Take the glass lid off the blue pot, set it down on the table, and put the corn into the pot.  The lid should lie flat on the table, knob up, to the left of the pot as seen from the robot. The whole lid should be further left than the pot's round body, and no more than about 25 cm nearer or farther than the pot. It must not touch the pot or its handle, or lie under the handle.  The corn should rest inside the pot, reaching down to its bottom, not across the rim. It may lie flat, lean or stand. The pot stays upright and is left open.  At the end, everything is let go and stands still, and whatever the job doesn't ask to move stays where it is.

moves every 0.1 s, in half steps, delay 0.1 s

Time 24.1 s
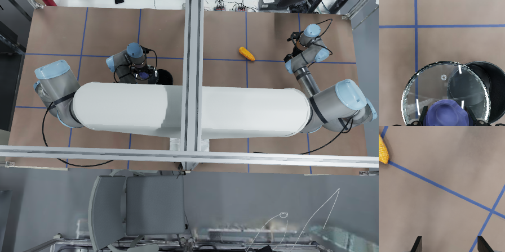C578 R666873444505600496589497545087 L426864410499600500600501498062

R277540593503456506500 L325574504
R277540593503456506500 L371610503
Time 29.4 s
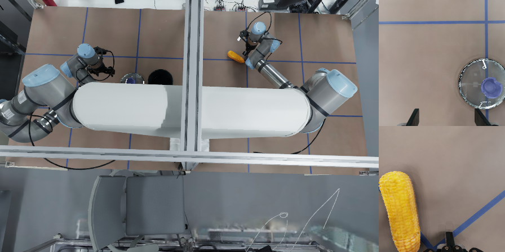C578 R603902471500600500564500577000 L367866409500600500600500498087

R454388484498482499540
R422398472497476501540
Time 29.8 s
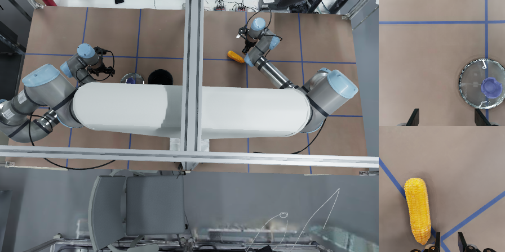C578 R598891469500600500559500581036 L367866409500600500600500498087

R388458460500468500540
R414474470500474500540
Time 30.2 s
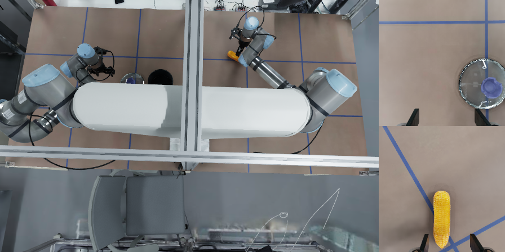C578 R586885465500600499549501587072 L367866409500600500600500498087

R480496494500494500510
R488498496
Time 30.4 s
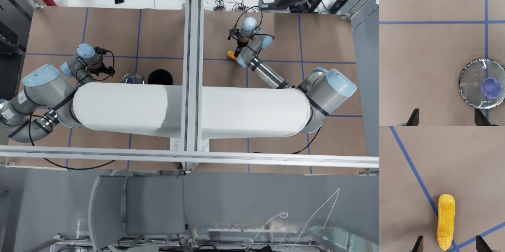C578 R584885464500600499547501588085 L367866409500600500600500498087

R493498496
R495500497
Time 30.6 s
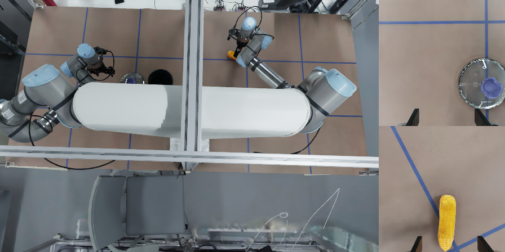C578 R583884464500600499546501589087 L367866409500600500600500498087

R496500498
hold
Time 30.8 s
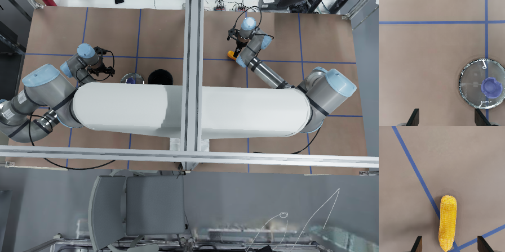C578 R583884464500600499546501589087 L367866409500600500600500498087

hold
hold
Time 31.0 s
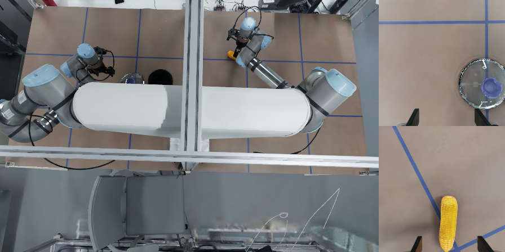C578 R583884464500600499546501589087 L367866409500600500600500498087

R502520501500504500494
R502540501500506500494
R502562501500508500488
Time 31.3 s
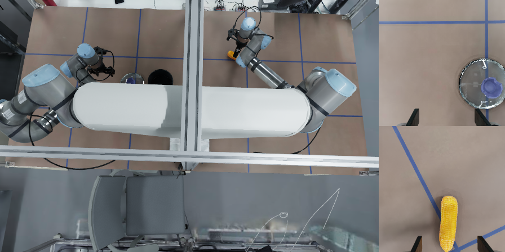C578 R583885464500600499546501589087 L367866409500600500600500498087

R502578501500510500488
R500580500500510500486
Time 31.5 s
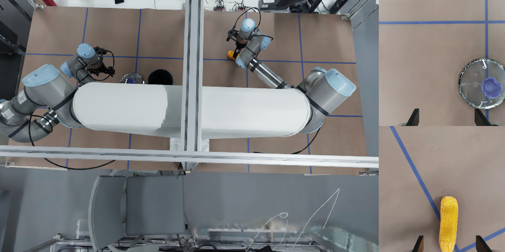C578 R583888464500600499547501588082 L367866409500600500600500498087

R500580500500512500488
R500572500500508500493
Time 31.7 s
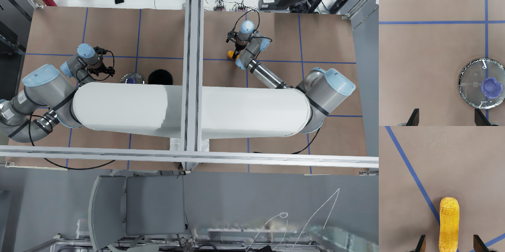C578 R583893464500600499549501587076 L367866409500600500600500498087

R502562501500506500495
R502550501
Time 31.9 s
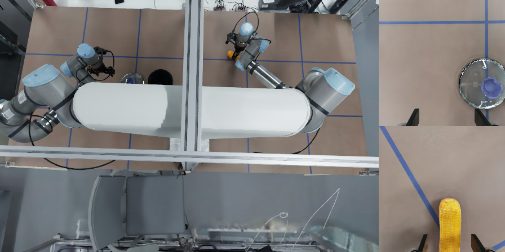C578 R582897464500600499551501586070 L367866409500600500600500498087

R502540501
R502526501
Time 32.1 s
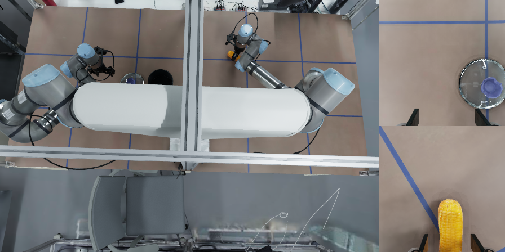C578 R583901464500600499552501586069 L367866409500600500600500498087

R500516500
R500510500
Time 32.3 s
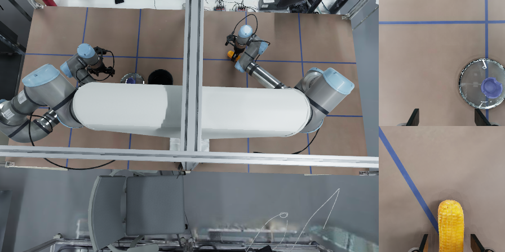C578 R583902464500600499552501586070 L367866409500600500600500498087

R500504500
R502502501502500501460
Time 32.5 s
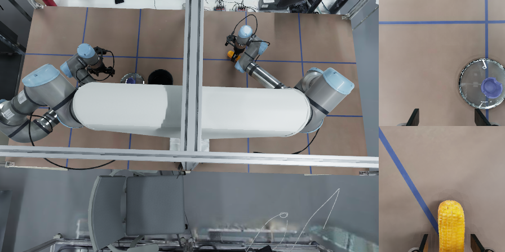C578 R582903464500600499552501586070 L367866409500600500600500498087

R502500501502500501460
R502498501500500500460
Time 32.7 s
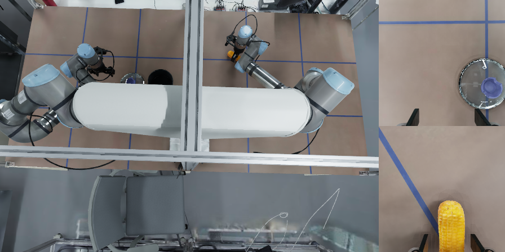C578 R582903464500600500552501586070 L367866409500600500600500498087

hold
R504500497500500500460
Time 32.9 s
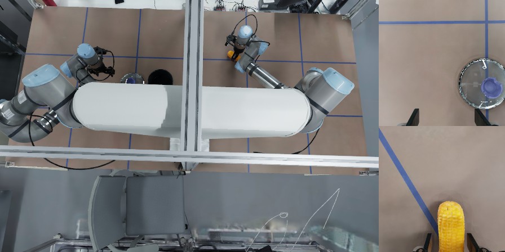C578 R582903464499600500552500586052 L367866409500600500600500498087

R504500497500500500460
R503500499500500500465
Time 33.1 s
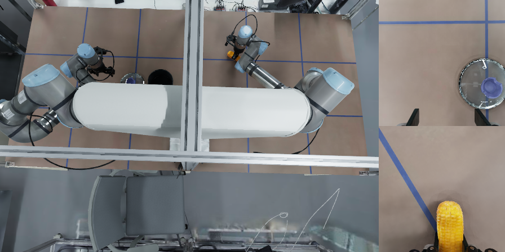C578 R582903464499600500552500586034 L367866409500600500600500498087

R503500499500500500466
R495474497500500500466
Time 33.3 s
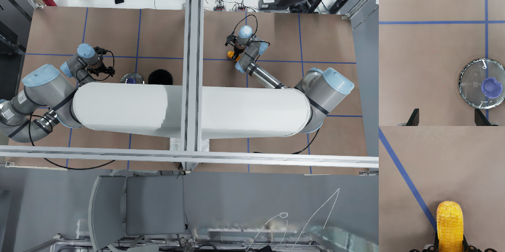C578 R582903464499600500552500586034 L367866409500600500600500498087

R488450493
R470408488
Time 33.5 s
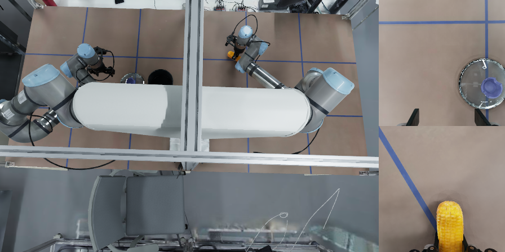C578 R582902464499600500552500586034 L367866409500600500600500498087

R456372485
R427352472
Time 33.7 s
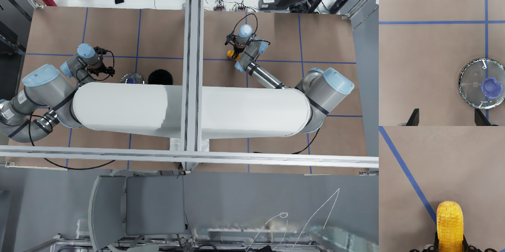C578 R581898463499600500552500586034 L367866409500600500600500498087

R401340460
R365354448
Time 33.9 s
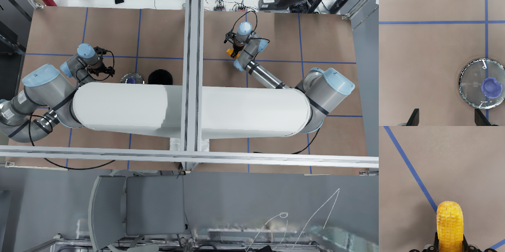C578 R578890461500600500552500585034 L367866409500600500600500498087

R339370436
R317404426
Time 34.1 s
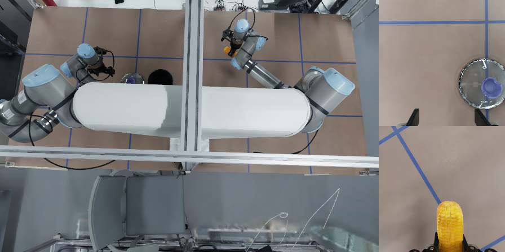C578 R571880459500600500552500585034 L367866409500600500600500498087

R303430419
R293456416
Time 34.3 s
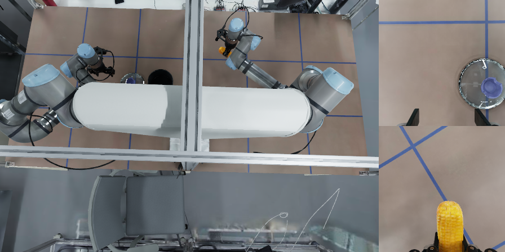C578 R560874455500600500552500585034 L367866409500600500600500498087

R290476414
R286490412
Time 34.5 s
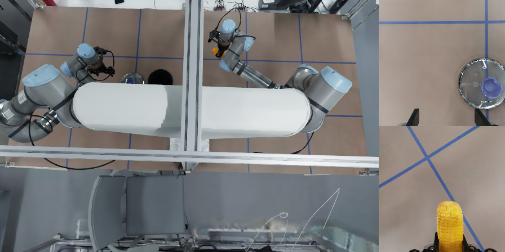C578 R548871450500600500552500586034 L367866409500600500600500498087

R284500411
R284506411
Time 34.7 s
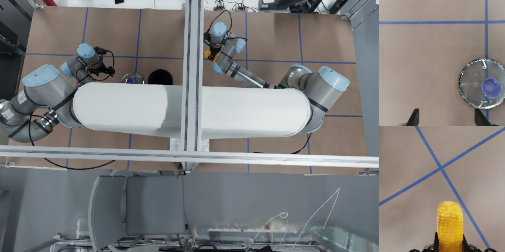C578 R536871445500600500552500586034 L367866409500600500600500498087

R284508411
R284508411
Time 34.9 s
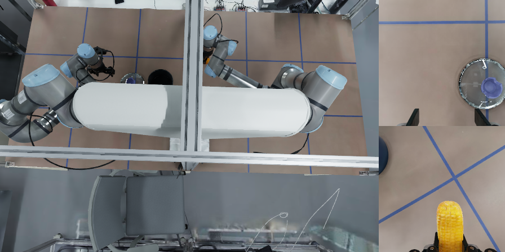C578 R523871439500600500552500586034 L367866409500600500600500498087

R284508411
R284508411
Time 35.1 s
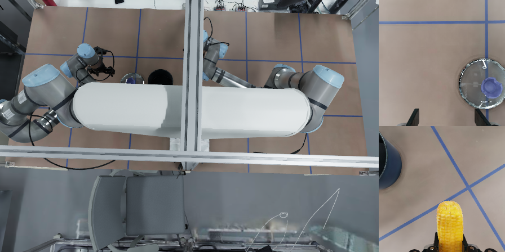C578 R511872434500600500552500586034 L367866409500600500600500498087

R284508411
R283508410
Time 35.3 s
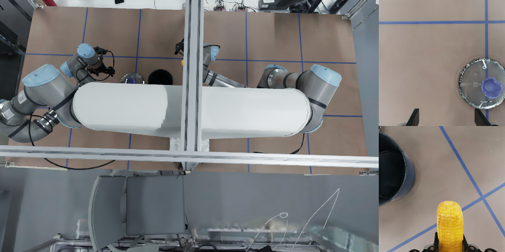C578 R498873429500600500552500586034 L367866409500600500600500498087

R282506412
R291506415
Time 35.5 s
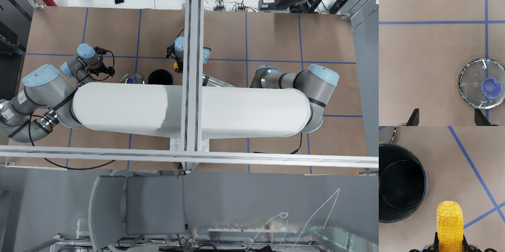C578 R485873424500600500552500586034 L367866409500600500600500498087

R303504419501500498490
R329504430
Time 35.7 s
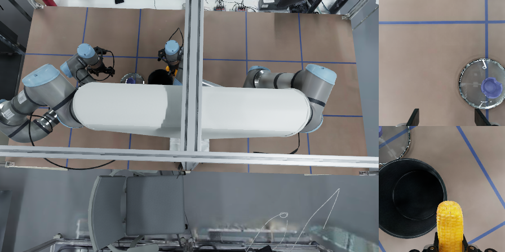C578 R473874419500600500552500586034 L367866409500600500600500498087

R352502438
R396500457
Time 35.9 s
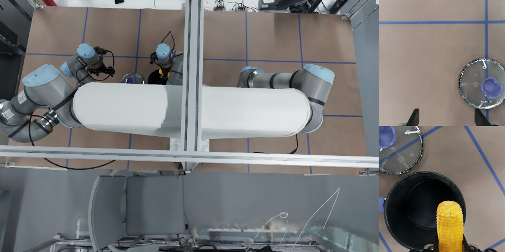C578 R462875414500600500552500586034 L367866409500600500600500498087

R431498472
R458496484
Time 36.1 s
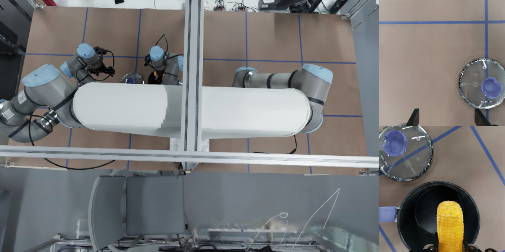C578 R456875412501600500552500585035 L367866409500600500600500498087

R477496492
R488496496
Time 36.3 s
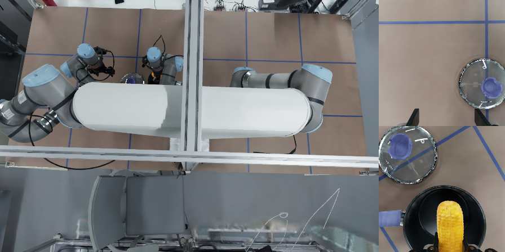C578 R453875410501600500552499585035 L367866409500600500600500498087

R496496500
hold
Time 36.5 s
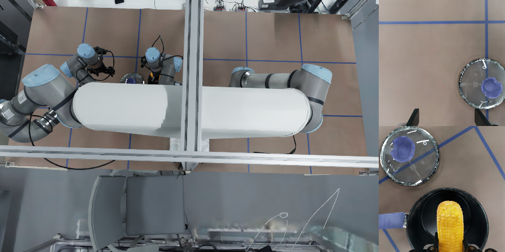C578 R451875410501600500552499586035 L367866409500600500600500498087

R505498503
R507500504
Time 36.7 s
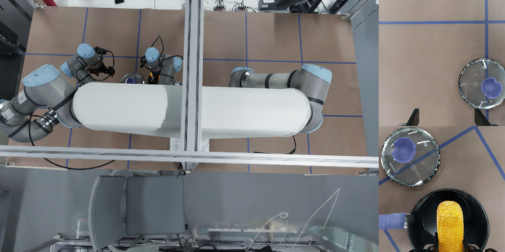C578 R451875410501600500552500586035 L367866409500600500600500498087

R507500504
R508502502
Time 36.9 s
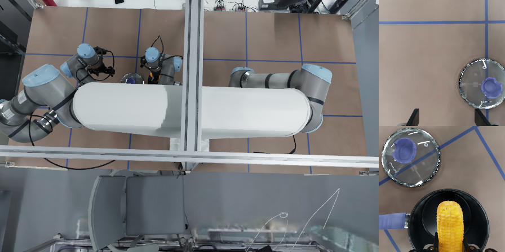C578 R451874410500600500552500586035 L367866409500600500600500498087

R510504503
R506504501
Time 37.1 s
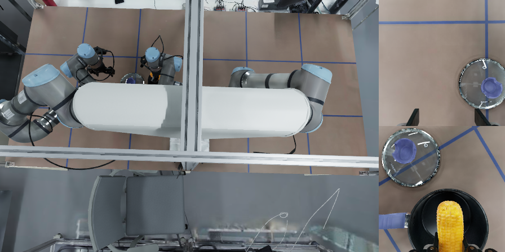C578 R451874410500600500552500586035 L367866409500600500600500498087

R504504500
R500502500
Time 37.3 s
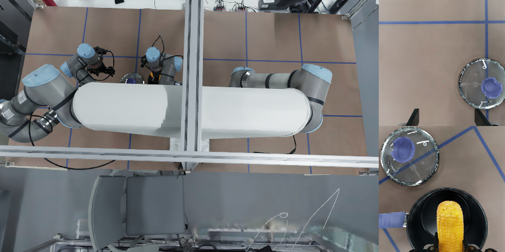C578 R452874410500600500552500586035 L367866409500600500600500498087

hold
hold
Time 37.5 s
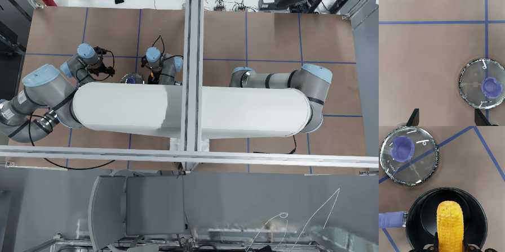C578 R452875410501600500552500586035 L367866409500600500600500498087

hold
hold
R493520496
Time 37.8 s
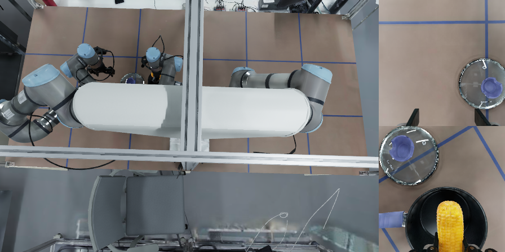C578 R452875410501600500552499585035 L367866409500600500600500498087

R488544496
R488574496
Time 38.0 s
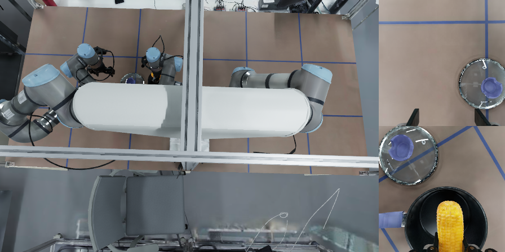C578 R452876410501600500552499585035 L367866409500600500600500498087

R491600495
R493610496499500502490
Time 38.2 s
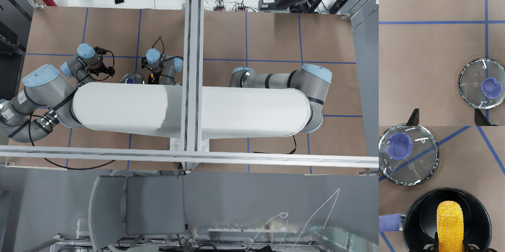C578 R451880410501600500552499585035 L367866409500600500600500498087

R496612495
R497602496
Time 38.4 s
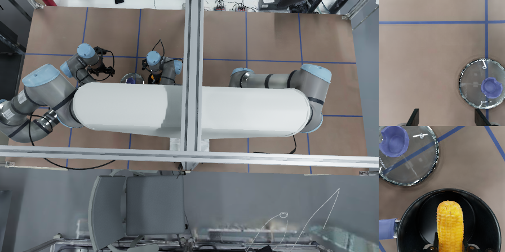C578 R451886410501600500552500585035 L367866409500600500600500498087

R497592496
R497572496
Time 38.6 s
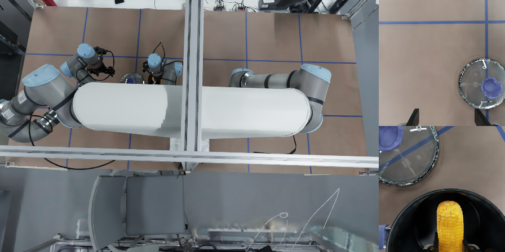C578 R451893410501600500552500585035 L367866409500600500600500498087

R496558498
R496538498
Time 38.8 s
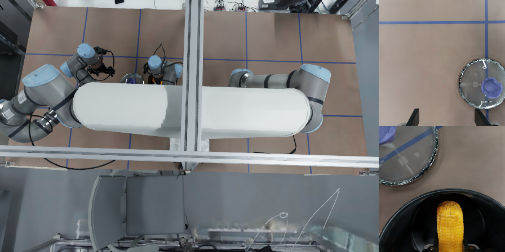C578 R451898410500600500552500585035 L367866409500600500600500498087

R496522498
R496510498
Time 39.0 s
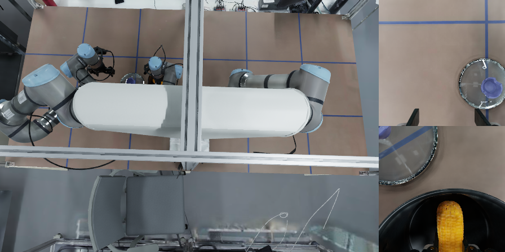C578 R451901410500600500552500585035 L367866409500600500600500498087

R497504496
R497500496
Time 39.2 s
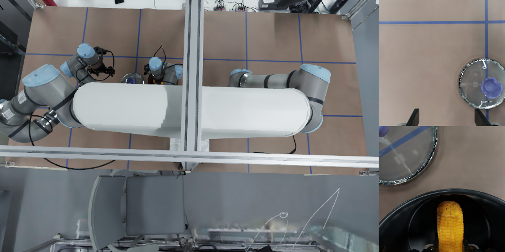C578 R451902410500600500552500585035 L367866409500600500600500498087

R496500498
R496500498
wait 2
R498496499499500502519
